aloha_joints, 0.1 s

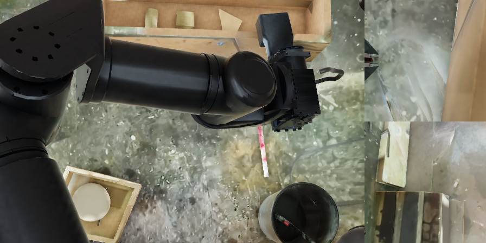R joints 0 -9 0 -117 -9 42 5, 565 -226 113, 95 16 -28, 16 -99 -2, 107. L joints -79 25 -107 -109 163 -4 73, 329 -7 22, 0 0 -100, 9 -100 0, 7. Camera 154 192 842, 20 -7 -98, -1 -100 7
[-1.371, 0.434, -1.862, -1.905, 2.837, -0.063, 1.281, 0.06, -0.006, -0.151, -0.007, -2.047, -0.162, 0.736, 0.088, 1.00]

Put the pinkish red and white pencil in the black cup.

[-1.424, 0.462, -1.812, -1.970, 2.889, -0.077, 1.338, 0.00, -0.006, -0.151, -0.007, -2.047, -0.162, 0.736, 0.088, 1.00]
